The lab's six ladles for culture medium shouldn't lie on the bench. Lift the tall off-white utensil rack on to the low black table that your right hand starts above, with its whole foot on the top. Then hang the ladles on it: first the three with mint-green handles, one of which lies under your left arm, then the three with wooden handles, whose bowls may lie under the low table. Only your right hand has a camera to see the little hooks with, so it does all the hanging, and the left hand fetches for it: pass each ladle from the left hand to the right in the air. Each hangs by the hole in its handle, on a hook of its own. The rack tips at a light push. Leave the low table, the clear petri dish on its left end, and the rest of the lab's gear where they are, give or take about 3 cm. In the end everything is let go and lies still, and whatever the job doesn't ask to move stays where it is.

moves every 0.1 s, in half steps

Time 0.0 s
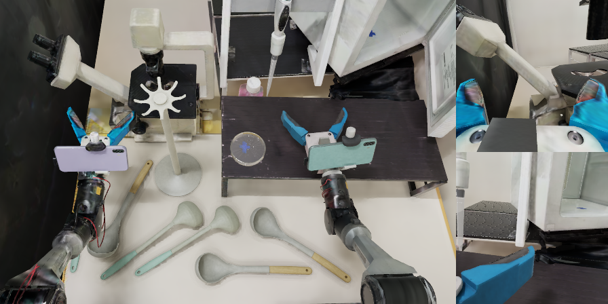C564 R561708385495503600600492506142 L424708383496503600599512503142

R486498496500498500460 L502500480500500500460
R471498491498494501460 L500500460500500500460
R455498484497492500460 L501498436500500500460
R445494478497490500460 L502488422503500500460
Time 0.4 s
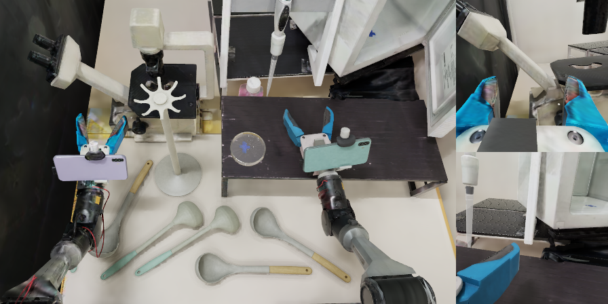C564 R557709384492504600599492509096 L424710378497505600599512503095

R438486476498488501464 L503486416503500500460
R434482475498488501481 L504486415503500500463
R431482472498486501494 L497500429494498500479
R431486472498486501500 L492514441487496500493
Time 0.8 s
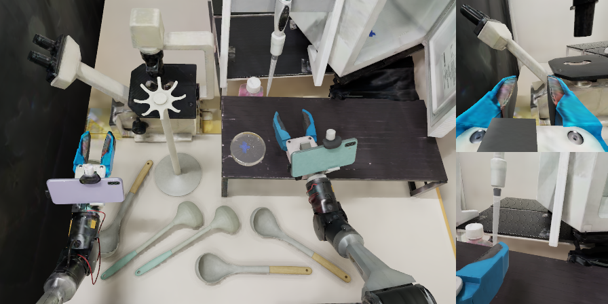C564 R546708380484506599598493516060 L424708364496505600599512503041

R430488470497486503500 L488530455477496501500
R427488470497484503500 L486542462470494502500
R427488470498484501500 L484550466464494501500
R427488470498484501500 L482546473463494500500
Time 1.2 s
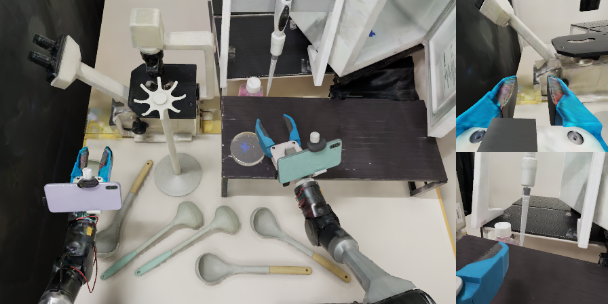C564 R532708375473509596596494527060 L422717356493524597599512504040

R424488470498484501500 L484540475463496500500
R426486471498484501500 L481538474462496501500
R426484471498486501500 L478540471459494498500
R426480471500486503500 L478540471457494499500
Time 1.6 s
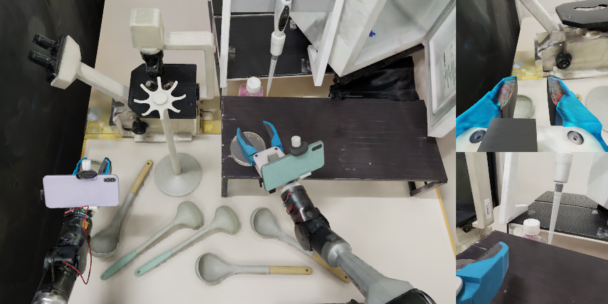C564 R519710370464513593593495537060 L419725351491545589599513504040

R426480471500484503500 L477540470456496498500
R426480471500484503500 L476544468456496498500
R424480473500484503500 L479550466453500498500
R421482472500484503500 L482550463454500495500
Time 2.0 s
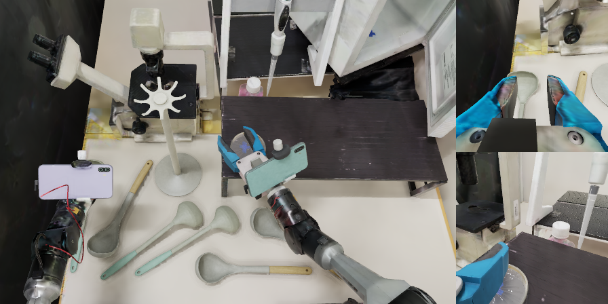C564 R506709364455514588589496545060 L415732346489566574599512503040

R424486473500486503500 L480548462452502496500
R424494473498486501500 L483548462454502495500
R424498473498486501500 L482546460454502495500
R425500474496486501500 L481546459452502493500
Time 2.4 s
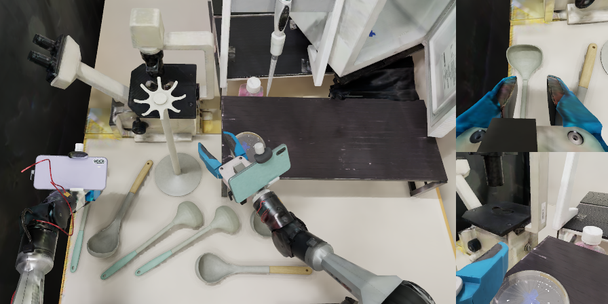C564 R493709359448515584585498553060 L412740340492583554600510501040

R425498474496486501500 L481544459454504492500
R431498477497488503500 L482538460459504492500
R450496485498492501500 L490526469471504493500
R460496490498494501500 L494520474474504494500
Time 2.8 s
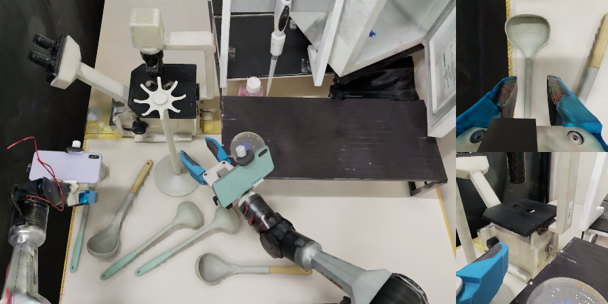C564 R483710355442517580581499559060 L408746334495593536600506498040

R465494493500494500500 L495518478476504494500
R465494493 L495516478479504494500
R468496493500496500500 L495514478482502494500
R479494497 L498508486489502496500
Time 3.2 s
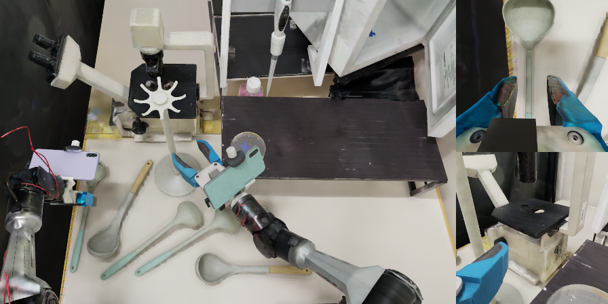C564 R478710354440517578579499561060 L407749332498597526600503497040

R484492500500498503500 L498506488490502498500
R483492499 L498506488490504498500
R480492498500496503500 L497506487489504496500
R476492497 L496506485487502498500
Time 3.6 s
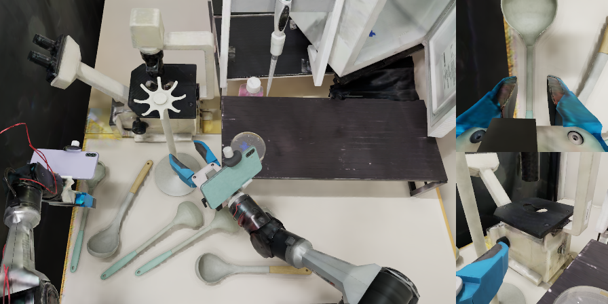C564 R477711354440518578579500561060 L406750331499597522600502497040

R477490498 L497506484487502498500
R480490496 L500504487490502498500
R489490499 L499502490493502498500
R494490502 L498500491
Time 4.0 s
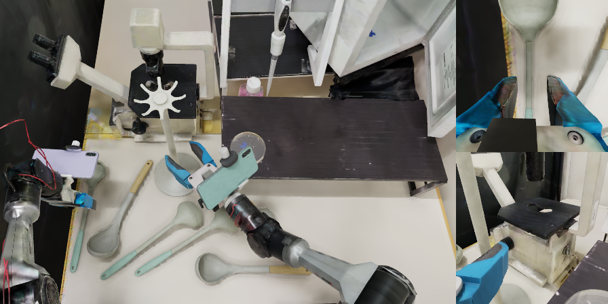C564 R474711353439518577578500562060 L406752330500598518600500496040

R495490504 L498498494
R495488504 L498498494
R497488503 L498498494
R497490503 L499498496
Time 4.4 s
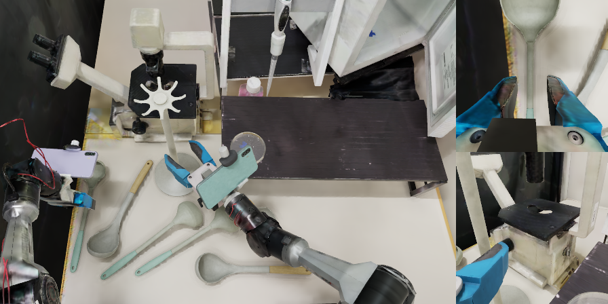C564 R474710353439517577578500562060 L406751330500598518600500496040

R497494500 L499498496
hold
hold
hold
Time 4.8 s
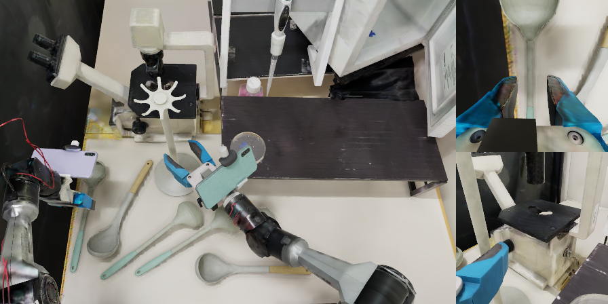C564 R474710353439517577578500562060 L406751329501598517600500496040

hold
R490504513 L498524507
R479506525 L495550512
R473508536 L495562512
R469508537 L496564514
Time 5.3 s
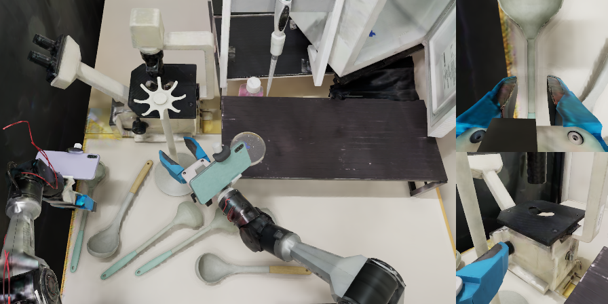C564 R470711357439517577578500562060 L405758330501599515600500495040

R473506536 L500548513
R478506532 L502536512
R487506522 L503520510
R492508515 L506512508
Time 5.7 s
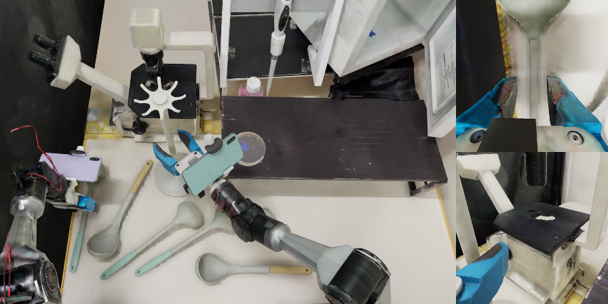C564 R466712361439517577578500562060 L404762331500599515600501495040

R496506508500498500460 L507508505502498499460
R498504504500498500460 L507508505502498499460
R501502502500498500460 L507508505502498499476
R501500502500498500473 L507506505503498497489
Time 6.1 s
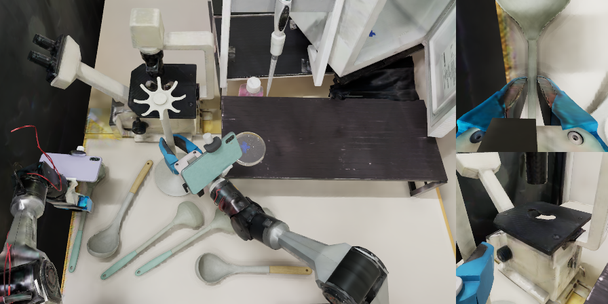C564 R465712362438517577578500563015 L404763331500599515600501495012

R503484503501500502486 L505506503502498499489
R501470504503500503486 L504506505503498500489
R503442503504500502486 L504506505
R504416502 L503504503
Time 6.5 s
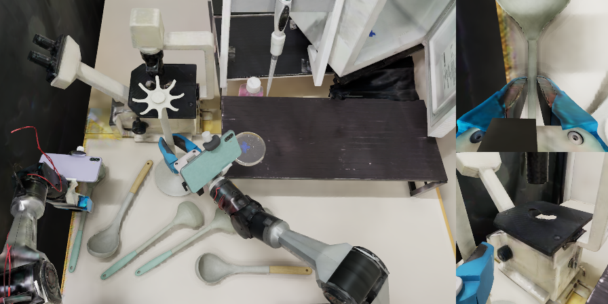C564 R465712362438519576577500564015 L404763331500599516600501495011

R513394500502502506490 L503504503
R523374502505504512490 L503506503
R534358506506506519490 L503506503
R542350509507508520490 L503504503
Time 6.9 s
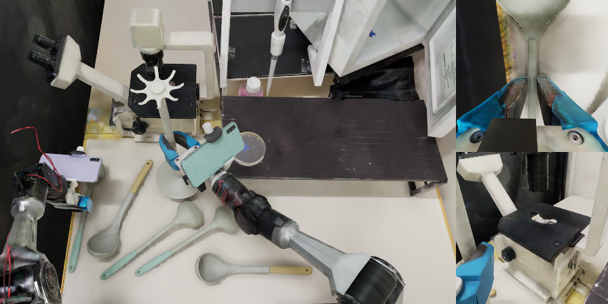C564 R467704360438523575577502564015 L404763331500599516600501495011

R547352510507508523490 L503504503
R551358507507508523490 L503504503
R552362503504506523490 L503506503
R554364502504506523490 L503506503
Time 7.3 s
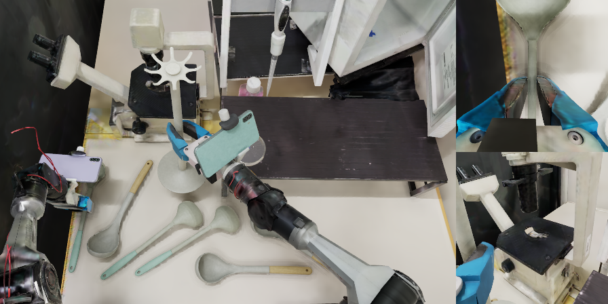C564 R473691361438521576578508562015 L404763331500599516600501495011

R555366500504506526490 L503504503
R555366500504508526490 L503504503
R557366499503508529490 L503506503
R558368498505508525490 L503504503
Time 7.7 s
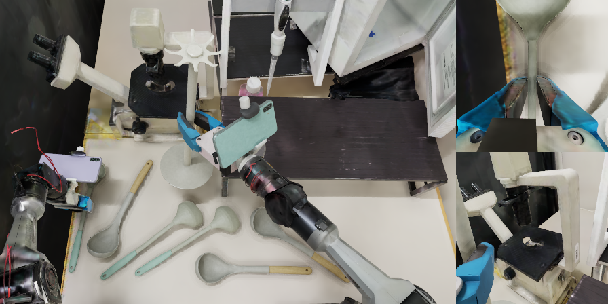C564 R480679361438520576579515560015 L404763331500599516600501495011

R560370499505508527490 L503504503
R561370498505508527490 L503504503
R562376502506508526490 L503506503
R564380504508508525490 L503504503
